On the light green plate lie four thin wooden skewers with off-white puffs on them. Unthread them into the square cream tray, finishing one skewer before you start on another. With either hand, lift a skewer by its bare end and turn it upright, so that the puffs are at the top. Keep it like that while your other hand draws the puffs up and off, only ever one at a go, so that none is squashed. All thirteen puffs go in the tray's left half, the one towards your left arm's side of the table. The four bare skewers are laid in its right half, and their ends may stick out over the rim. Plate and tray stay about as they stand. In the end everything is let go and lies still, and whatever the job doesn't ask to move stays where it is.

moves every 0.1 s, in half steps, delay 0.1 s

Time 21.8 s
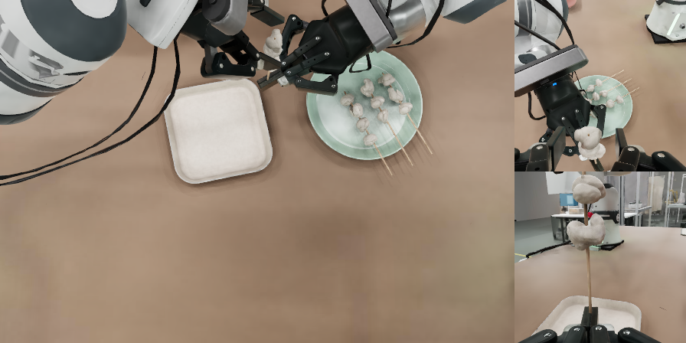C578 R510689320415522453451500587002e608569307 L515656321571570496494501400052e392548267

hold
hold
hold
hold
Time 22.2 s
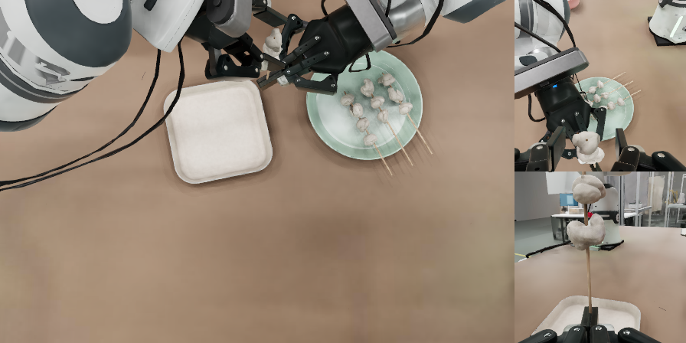C578 R510689320415522453451500587002e608570307 L515656321571570497495501400052e393548267

hold
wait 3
L495490502
L491480504
L491480504500500500460
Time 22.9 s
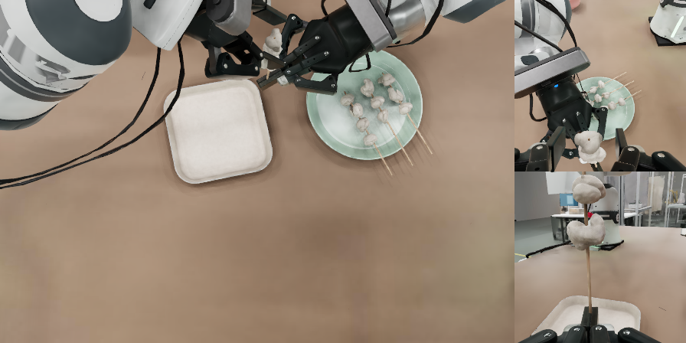C578 R510689320415522453451500587002e608570307 L515656322571570498496501400052e393549267

L491482500499502502460
L491486496497502501460
L490490493497502501466
L490490493497502501475
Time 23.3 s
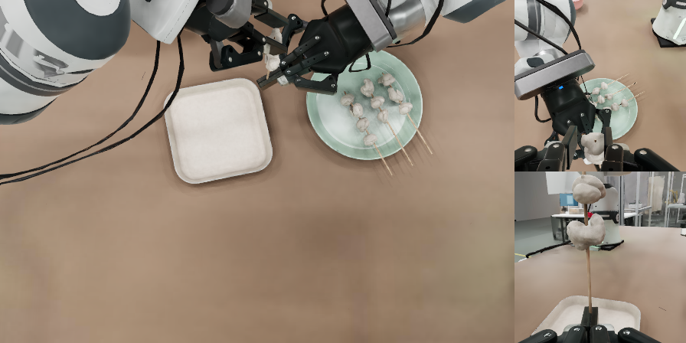C578 R510689321415522453452500587002e608570307 L515655323571570498496501400024e392548267

L489490495497502501485
L489466495499502502487
L488442496499502502487
L477426479500500500487
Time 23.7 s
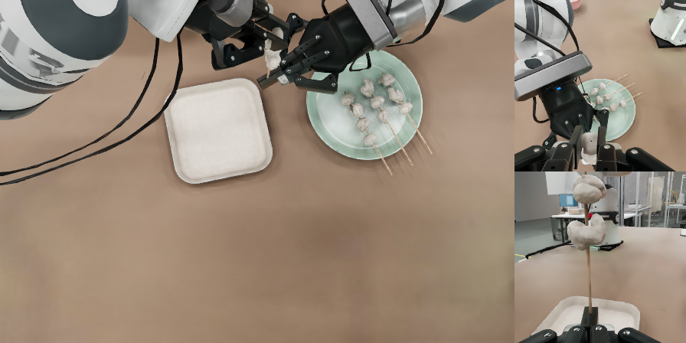C578 R510689321415521453452500587002e608570307 L515653323571570497495501400018e391548266

R501504498 L464416464
R500506500 L441456430500502500490
R500504500 L420504400
L422574401498506508490
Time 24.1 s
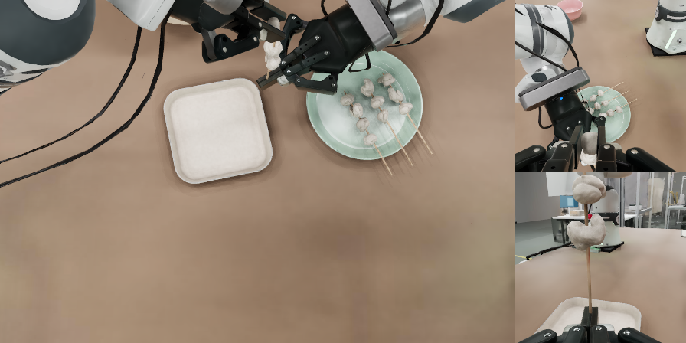C578 R510689320415521452451501587002e608570307 L512643319571570498496501400017e385545261

L432622412501508512490
L447650436505510513490
L459662453506510514490
L470668461507510517490
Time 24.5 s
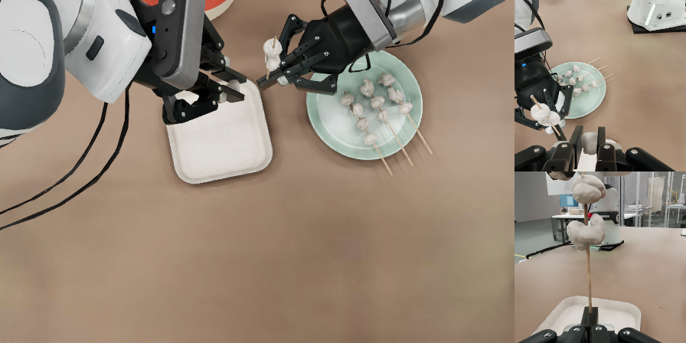C578 R510689320415521452451501587002e608570307 L502658306568573493492498400017e383545258

L476672463507510517490
L481666466507510517490
L484660470508510515490
L492642476507508513490
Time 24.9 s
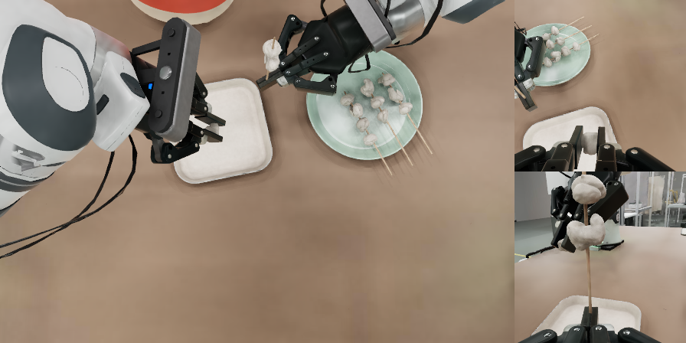C578 R510690320415522452451501587002e608570307 L496681299562578491488498401017e393548264

L495628479507508513490
L498608486506506510490
L501594489507506508490
L504574497508504506490
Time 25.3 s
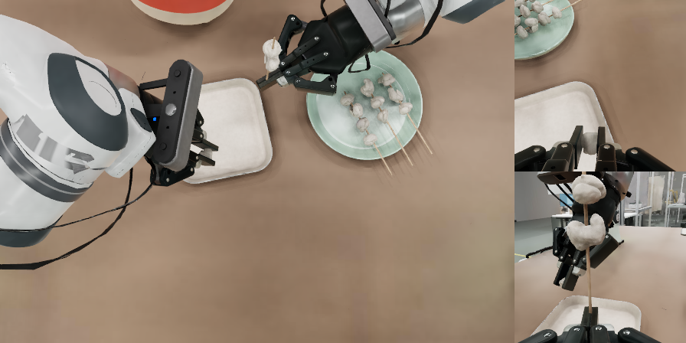C578 R510690320415522452451501587002e608570307 L494697295558581489484498401017e403554271

L504560502508502506490
L504544504506502505514
L503532504506502505513
L500522504506502505513
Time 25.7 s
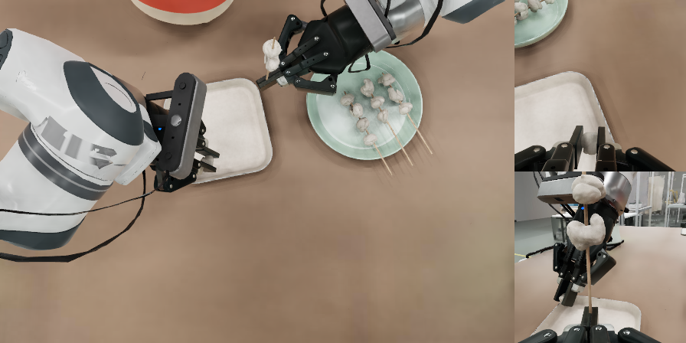C578 R510690320415522452451501587002e608570307 L494704295557581489484498401021e408557274

L500518504507500504505
L499488506507500504500
L501458507507500504500
L511414532504498497514
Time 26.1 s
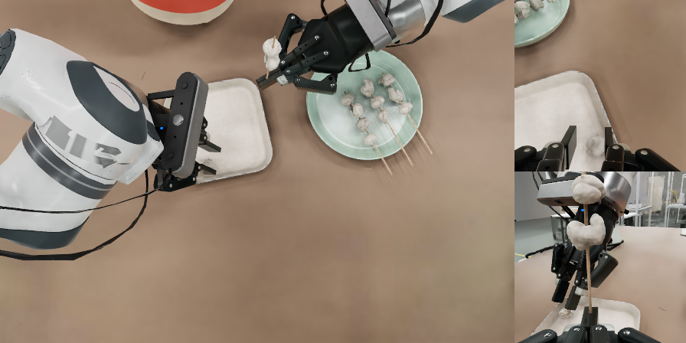C578 R510689320415522453452500587002e608570307 L495704296557582490484499401030e408557274

L519374556501492489514
L521350580499488484511
L516344589498486481500
L514348585496488480500
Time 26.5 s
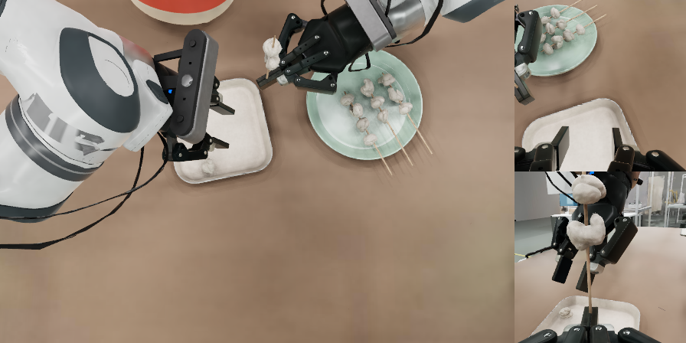C578 R510689321415522453452500587002e608570307 L500688306561579494487502401045e401553271

L515354581495488479500
L530382562493490483500
L548408546493494487500
L565446521495496493500
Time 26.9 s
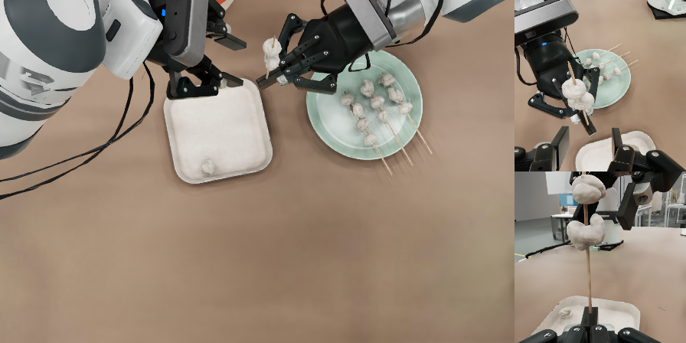C578 R510689320415522453452500587002e608570307 L504666320569572498494503400045e392548267

L575474506495498497500
L557496497
L538510495
L521516499
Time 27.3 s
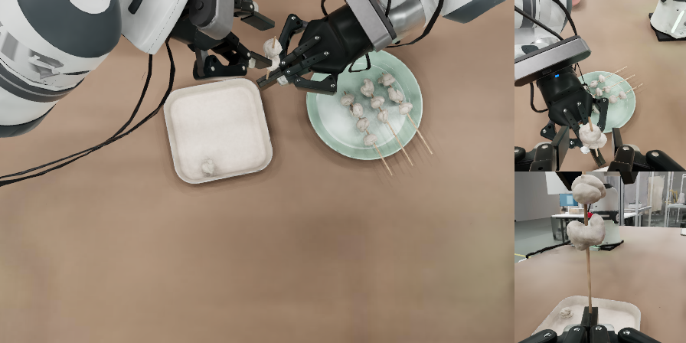C578 R510689320415522453452501587002e608570307 L512659322572570497495501400045e392548268

L511516501
L509512500
L506510501
L506508501
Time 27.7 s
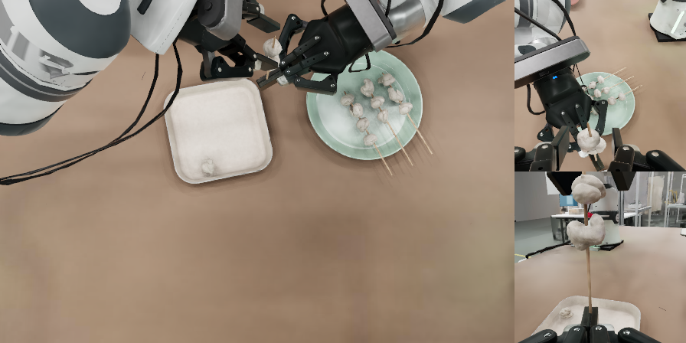C578 R510689320415522453452501588002e608570307 L514660322572570497495500400045e394549269

L504508500
L503504499
hold
hold
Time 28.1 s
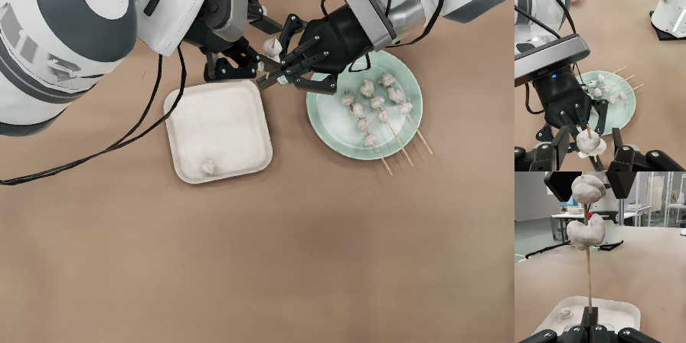C578 R510689320415522453452501588002e608570307 L514661322571570497496500400045e395550269

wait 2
L498504499
L498508499
L498508499501502498460
L498506499501502498460
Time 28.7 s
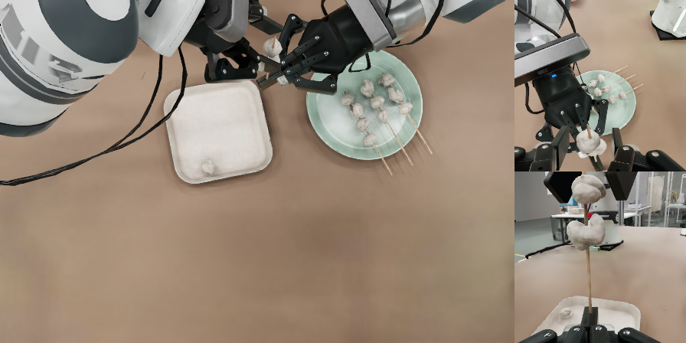C578 R510689320415522453452501588002e608569307 L514662322571571497496500400043e395550270

L498504499501502498463
L500502500501502498474
L500500500501502498483
L500500500501502498488
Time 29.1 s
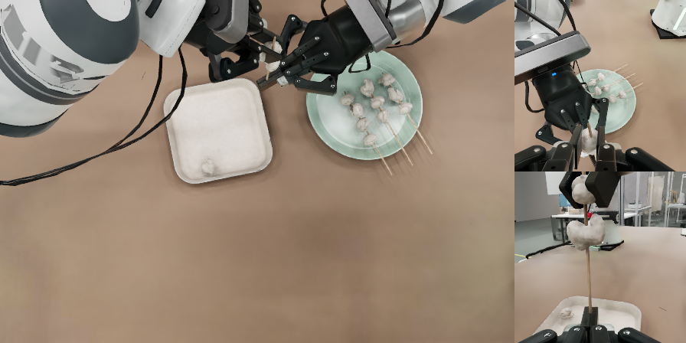C578 R510689320415522453452501587002e608569307 L514662322571571497496500400017e395550270

L500474500501502498488
L500450500501500498488
L497416501
L497386501
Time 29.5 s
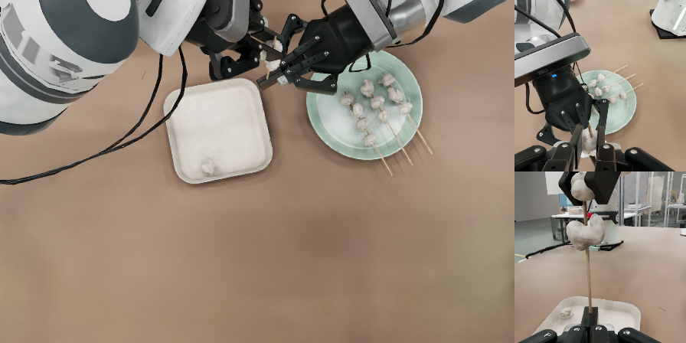C578 R510689320415522453452500588002e608569307 L515661322570571497495501400017e394549269

R499504497 L476384477
R500506496 L452394452
R501508494 L423444421496502498490
R502510496 L399492398496504503490
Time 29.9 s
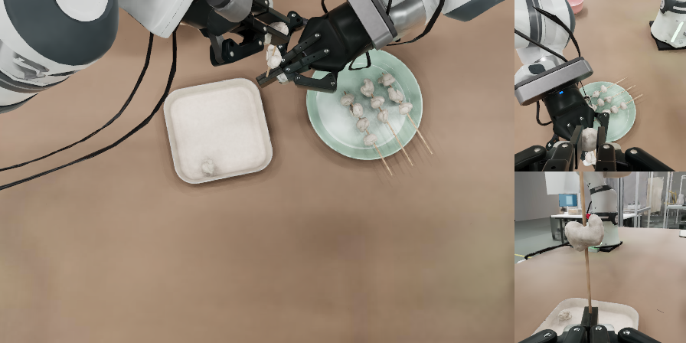C578 R510688321414522453452500588002e608569306 L514648321571570499496502400017e389547264

R500508500 L396562399496504509490
R499506502 L406610411496508512490
R498504504 L422638432500508513490
R498502504 L438650449504510515490
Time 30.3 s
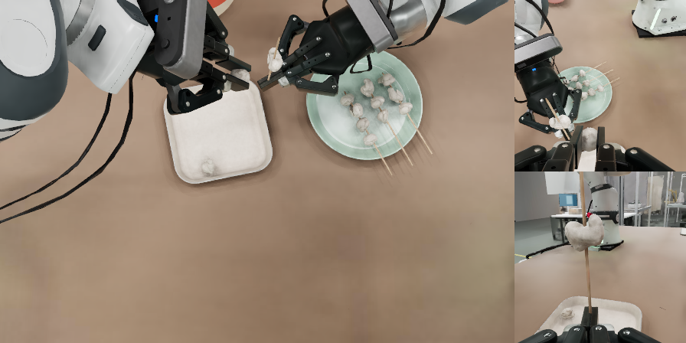C578 R510689320415522453452501588002e608569306 L503656308569572495493500400017e383545258

R497502505 L449654459504510515490
R497502505 L459658462503510517490
R497500505 L463652466504508515490
R496500503 L469646469504508515490
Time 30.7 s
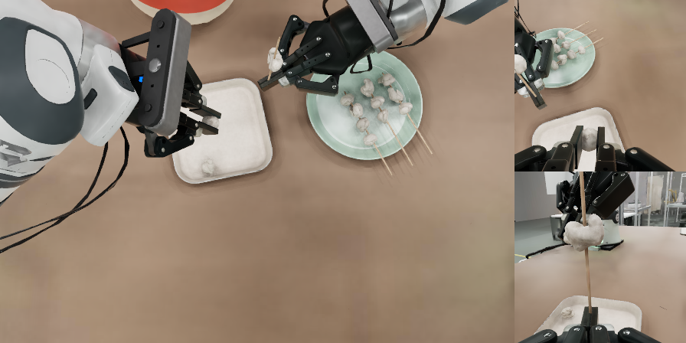C578 R510689320414522453452501588002e608569307 L494678301563577493488500401017e390547263

L478628473503508513490
L484612479504508511490
L491592487503506508490
L494578495504504506490
